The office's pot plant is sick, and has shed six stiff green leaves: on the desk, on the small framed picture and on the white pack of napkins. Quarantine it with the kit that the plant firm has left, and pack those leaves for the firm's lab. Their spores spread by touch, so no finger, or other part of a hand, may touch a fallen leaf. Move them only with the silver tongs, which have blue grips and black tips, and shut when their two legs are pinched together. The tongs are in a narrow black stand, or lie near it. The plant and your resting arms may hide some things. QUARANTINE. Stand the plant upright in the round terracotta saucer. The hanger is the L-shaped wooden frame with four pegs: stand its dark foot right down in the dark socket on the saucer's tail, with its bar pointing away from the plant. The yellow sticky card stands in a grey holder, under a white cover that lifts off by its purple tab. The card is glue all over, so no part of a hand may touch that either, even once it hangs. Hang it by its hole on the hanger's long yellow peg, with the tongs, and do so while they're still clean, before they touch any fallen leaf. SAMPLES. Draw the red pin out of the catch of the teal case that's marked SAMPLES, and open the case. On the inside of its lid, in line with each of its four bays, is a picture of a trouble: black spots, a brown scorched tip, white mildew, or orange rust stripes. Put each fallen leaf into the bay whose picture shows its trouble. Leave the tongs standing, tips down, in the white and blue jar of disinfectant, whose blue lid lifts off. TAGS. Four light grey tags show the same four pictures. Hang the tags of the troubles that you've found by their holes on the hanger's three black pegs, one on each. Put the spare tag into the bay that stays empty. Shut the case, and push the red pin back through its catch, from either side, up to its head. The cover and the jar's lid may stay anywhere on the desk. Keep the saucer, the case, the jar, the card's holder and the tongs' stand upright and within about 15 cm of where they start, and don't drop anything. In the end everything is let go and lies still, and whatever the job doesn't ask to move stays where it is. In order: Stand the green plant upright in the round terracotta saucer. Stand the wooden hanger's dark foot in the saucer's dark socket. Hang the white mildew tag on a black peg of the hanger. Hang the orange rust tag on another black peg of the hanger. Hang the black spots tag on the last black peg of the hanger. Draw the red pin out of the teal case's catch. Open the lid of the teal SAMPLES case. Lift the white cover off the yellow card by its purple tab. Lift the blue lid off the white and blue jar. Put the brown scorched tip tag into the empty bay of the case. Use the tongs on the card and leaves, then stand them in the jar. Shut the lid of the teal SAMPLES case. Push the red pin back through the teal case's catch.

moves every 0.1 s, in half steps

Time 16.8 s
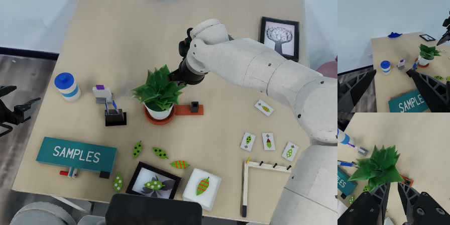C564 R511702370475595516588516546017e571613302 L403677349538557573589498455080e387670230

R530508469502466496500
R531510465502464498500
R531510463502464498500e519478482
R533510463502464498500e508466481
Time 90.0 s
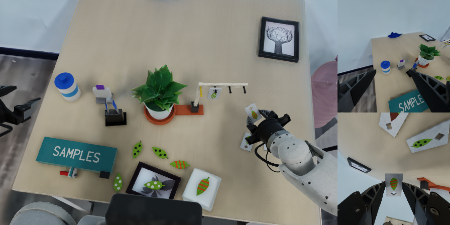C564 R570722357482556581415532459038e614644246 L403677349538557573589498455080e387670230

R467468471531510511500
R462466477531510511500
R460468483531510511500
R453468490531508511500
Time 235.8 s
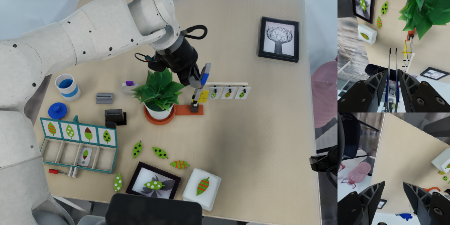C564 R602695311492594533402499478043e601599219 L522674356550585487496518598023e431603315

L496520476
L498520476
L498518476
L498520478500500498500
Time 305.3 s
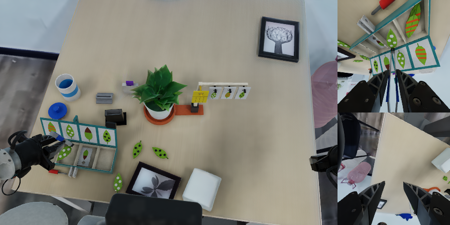C564 R602695311492594533402499478043e601599219 L417717331547565560422498563018e376618240

L498506498
L498504498
L498504498
L498504498
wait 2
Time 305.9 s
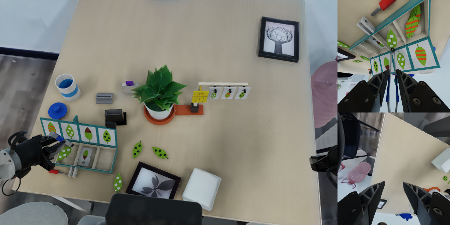C564 R602695311492594533402499478043e601599219 L417718331547565560422498563018e375618241

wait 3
L500508500
L500518500
L502522498
L500522498
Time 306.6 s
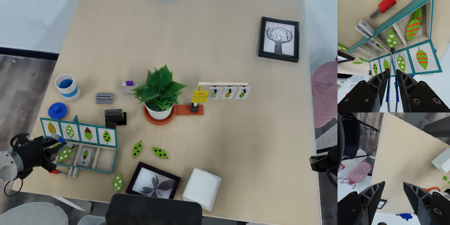C564 R602695311492594533402499478043e601599219 L417721331547565560422497563018e375620242

L500518498
L500514500
L500510500
L500506500
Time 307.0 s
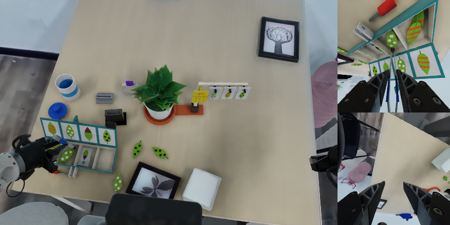C564 R602695311492594533402499478043e601599219 L417724331547565560422498563018e374621244

L500504500
L500502500
L500502500500500500514
hold
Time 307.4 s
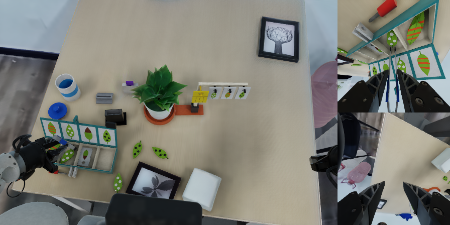C564 R602695311492594533402499478043e601599219 L417724331547565560422498563026e374621245

hold
L500500498500500500490
L500500498500500500490
L500500500500498500493
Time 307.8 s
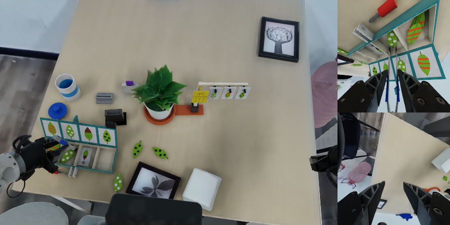C564 R602695311492594533402499478043e601599219 L417725331547565560422497563023e374621245

hold
hold
hold
L500488500
L500476500
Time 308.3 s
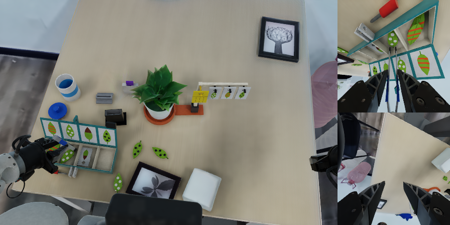C564 R602695311492594533402499478043e601599219 L417723330546565560422498562023e375621244

L500470504
L500468504
L500468504
L500468504
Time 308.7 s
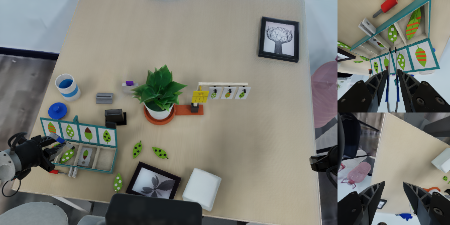C564 R602695311492594533402499478043e601599219 L417718330546565560422498562023e376618240

L500480504e504484498
L500490504e502490506
hold
hold
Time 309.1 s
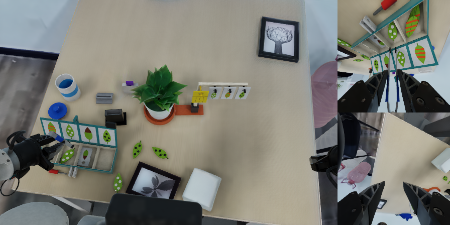C564 R602695311492594533402499478043e601599219 L417716331546565560422498563023e376616240

hold
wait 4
L512500501492502499500
L524500500486502497500
L532496503484504497500
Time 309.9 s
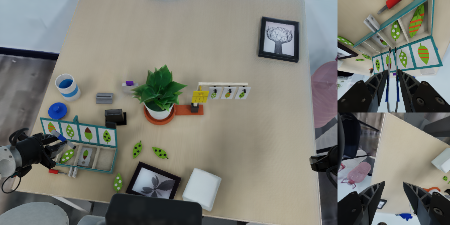C564 R602695311492594533402499478043e601599219 L419716331547569555422503563023e376616241

L530496501486504497500
L530494503488502497500
L532496501486502497500
L534494503486504497500
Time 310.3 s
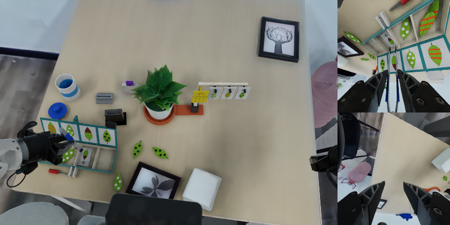C564 R602695311492594533402499478043e601599219 L425716330549574546423511563023e375618243

L532494503486504497500
L528494502488502497500
L528494502488502499500
L530494501488502499500
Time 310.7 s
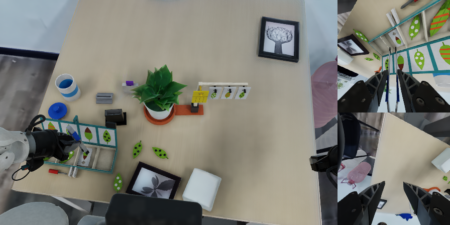C564 R602695311492594533402499478043e601599219 L430715330550578538424519562023e375620245

L534492503490502499500
L532494501490502499500
L530496501490502499500
L528496502492502499500
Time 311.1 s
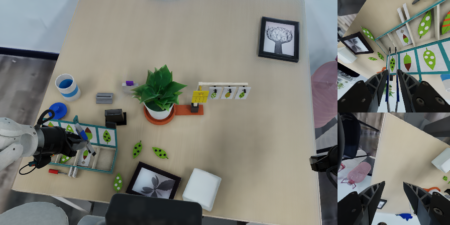C564 R602695311492594533402499478043e601599219 L436714330551580531424524561023e374623248

L530494501494500501500e498506520
L530496501492500501500e498506520
L532500497490502501500
L528498500494500501500
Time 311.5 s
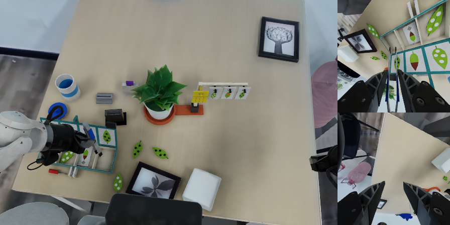C564 R602695311492594533402499478043e601599219 L442714330550582527424527559023e374625252

L530496499496498500500
L530496501
L532496501498500502500
L532498501498498502500
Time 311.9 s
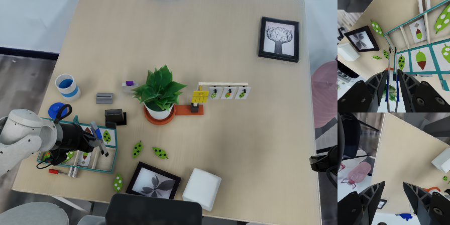C564 R602695311492594533402499478043e601599219 L447713330548583526422527557023e373628255

L532496501
L530498501500498502500
L528500504502496504500
L532498503502496504500
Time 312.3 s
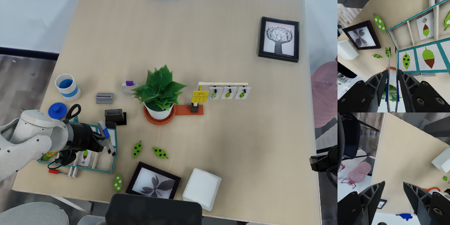C564 R602695311492594533402499478043e601599219 L452714331546584528420525555023e373630257

L534498503504496502500
L532498501504498502500
L528502504504496502500
L531502505506494503500
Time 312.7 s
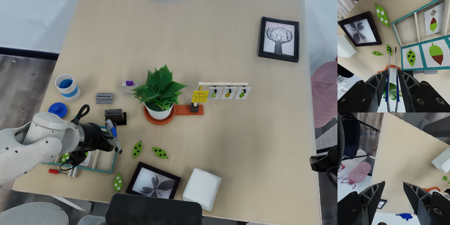C564 R602695311492594533402499478043e601599219 L458714333542584534417521552023e374634262

L533504505506494503500
L534506503506494503500
L528506502506494503500
L528506502508494503500
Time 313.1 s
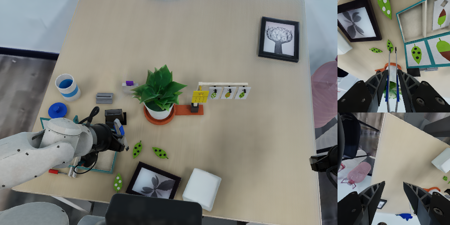C564 R602695311492594533402499478043e601599219 L463714334537583541413515548023e375640267

L529508508510492503500
L531510505510494503500
L529510506508494503500
L525508506508494503500
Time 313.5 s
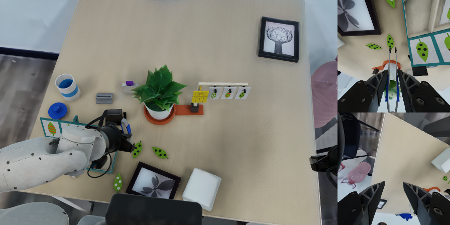C564 R602695311492594533402499478043e601599219 L468716337532581549410509543023e377646272

L518506502506498501500
L516506501504498502500
L513508507506494503500
L517508507508496501500
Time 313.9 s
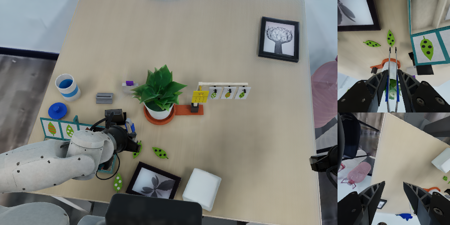C564 R602695311492594533402499478043e601599219 L471717338529579554409505540023e379651275

L514508505506496501500e513534507
L510510505504496504500e513534507
L510508505504496502500
L509506507506496501500
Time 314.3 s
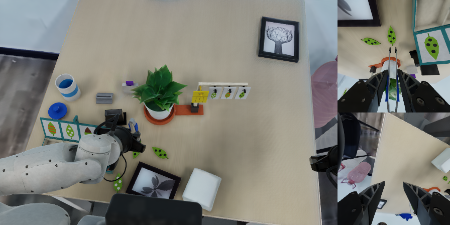C564 R602695311492594533402499478043e601599219 L473718339525577559407502538023e381657277

L508506505
L508508503504498502500
L504506504
L504508500
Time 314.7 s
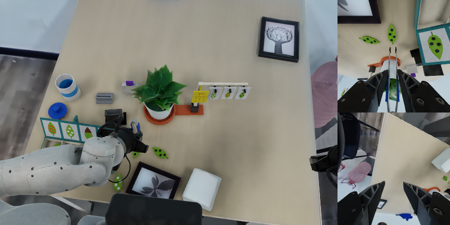C564 R602695311492594533402499478043e601599219 L474719340524575561407500536022e383659278

L502508504
L504510504502498502500
L504512502
L504512500
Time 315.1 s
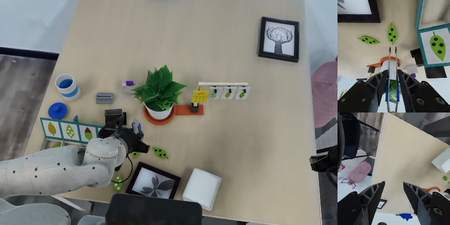C564 R602695311492594533402499478043e601599219 L475720341523575562406499535023e384661279

L502512502
L502510502502498500500
L504510502
L502508500
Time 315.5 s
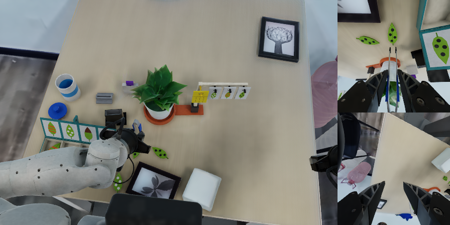C564 R602695311492594533402499478043e601599219 L475722341522575563406499534022e385662279

L500504502
hold
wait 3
L502510500
L502516500
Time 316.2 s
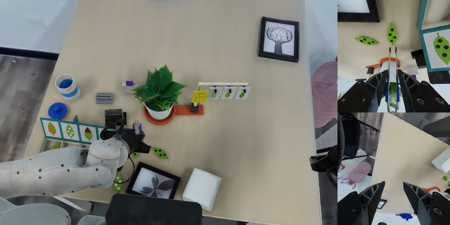C564 R602695311492594533402499478043e601599219 L475723341522574563406499534023e385663279

L502518498
L502516500
L502514500
L500512498
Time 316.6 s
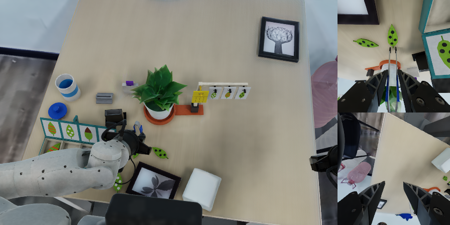C564 R602695311492594533402499478043e601599219 L476726341522574563406499534022e386664279

L500508498
L500506498
hold
L500502500498500502486
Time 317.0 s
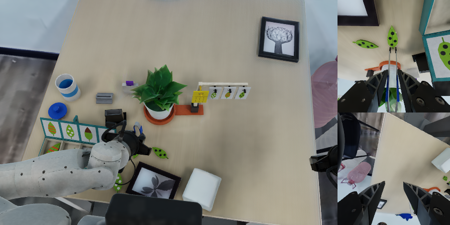C564 R602695311492594533402499478043e601599219 L476727341522575563406499534020e386664279

L500502500498500502486
L500502500500500500491
L498502500500500500492
L498502500500500500492
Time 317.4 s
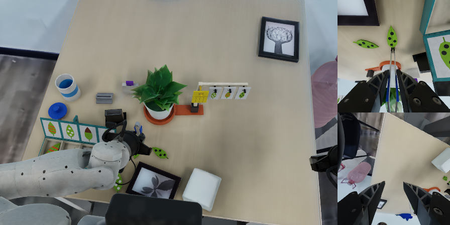C564 R602695311492594533402499478043e601599219 L476727341522575563406499535018e386664279

hold
L498492500
L498482500
L500472500
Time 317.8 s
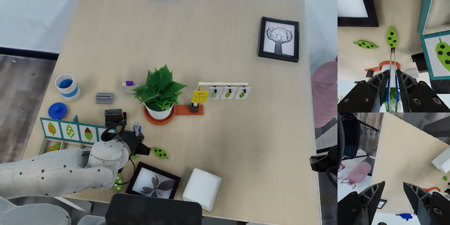C564 R602695311492594533402499478043e601599219 L475725341522575562406499534018e385664279

L504466502
L504478504
L504488504
L502494502
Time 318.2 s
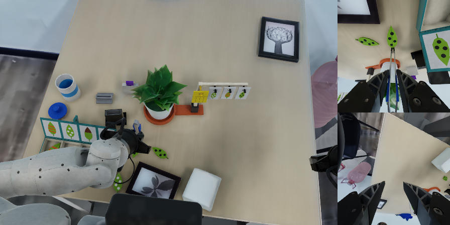C564 R602695311492594533402499478043e601599219 L475722341522575562406499534018e385663279

L502494502
L504494502
L504494502
L504496500
L504498500
hold
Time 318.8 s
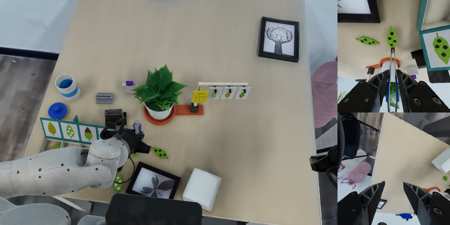C564 R602695311492594533402499478043e601599219 L475722341522575563406499535018e385662279

hold
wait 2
L496490494496506500490
L491482487490512501490
L485476485490512501490
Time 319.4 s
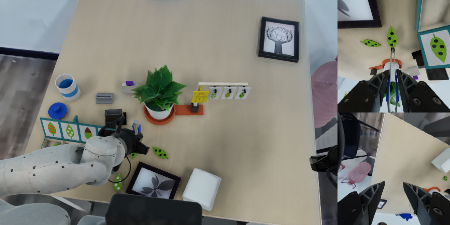C564 R602695311492594533402499478043e601599219 L475720339526578557408501540018e383659278

L487478487492512501490
L485480487492512501490
L481482488494510499490
L479482488494510499490
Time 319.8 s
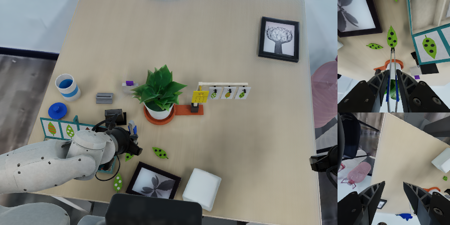C564 R602695311492594533402499478043e601599219 L472716336531581550412504548018e379651274

L479482484492512501490
L481482488494510501490
L479486490496508498490
L475490488498508498490
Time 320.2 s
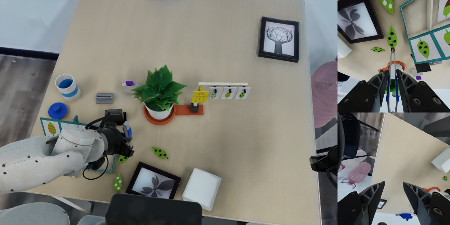C564 R602695311492594533402499478043e601599219 L468713333536582544416507555018e376643269

L471490490500506500490
L473492488498506500490
L475492490498506500490
L471496494502504500490
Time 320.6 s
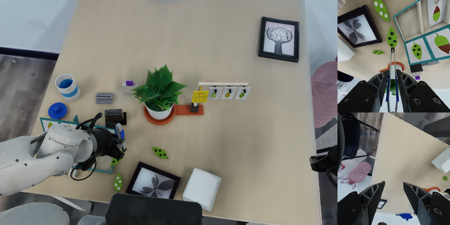C564 R602695311492594533402499478043e601599219 L463711331538582542419507559018e374636263

L469500495504504500490
L469506491502502500490
L469506491502502500490
L473506490502502498490
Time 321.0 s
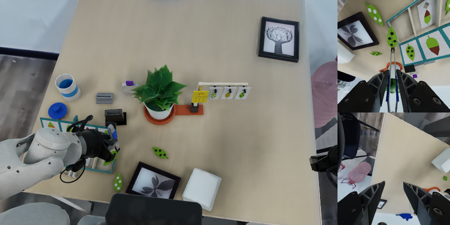C564 R602695311492594533402499478043e601599219 L458711330540580544421506561018e373629257

L481506494
L480510498502500500490
L480510500506500499490
L478512498
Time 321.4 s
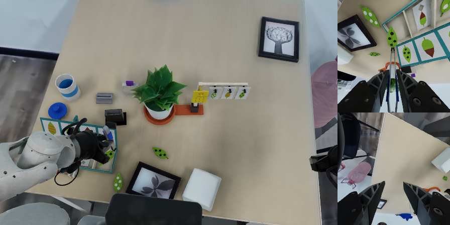C564 R602695311492594533402499478043e601599219 L455712329541579546422505562018e373626254

L482512496502498500490
L482510500
L482510498502500500490
L484508499
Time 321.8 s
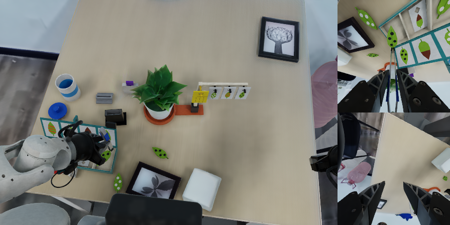C564 R602695311492594533402499478043e601599219 L452713329542577548422504562018e374624253

L486508497502498500490
L488508499
L488508497502500500490
L490506499
